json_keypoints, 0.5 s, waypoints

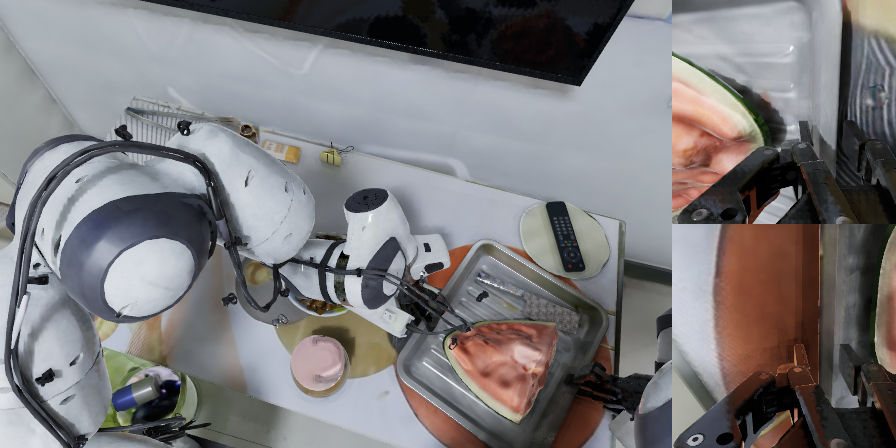R 332 -422 24, 18 43 -88, 35 81 47, 29. L 379 -128 26, -19 -43 -88, 35 81 -47, 29. Camera 78 -29 951, 45 12 -89, 25 -97 0
{"right": {"points": [310.5, -473.8, 129.6, 323.5, -442.1, 12.0, 340.6, -401.8, 35.2]}, "left": {"points": [401.8, -76.6, 131.7, 387.6, -108.2, 14.1, 370.3, -148.2, 37.4]}}

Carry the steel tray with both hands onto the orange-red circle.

{"right": {"points": [297.0, -503.8, 235.4, 303.1, -487.5, 108.5, 334.2, -415.1, 150.8]}, "left": {"points": [413.4, -46.0, 237.2, 406.5, -61.5, 110.3, 375.3, -133.7, 152.1]}}
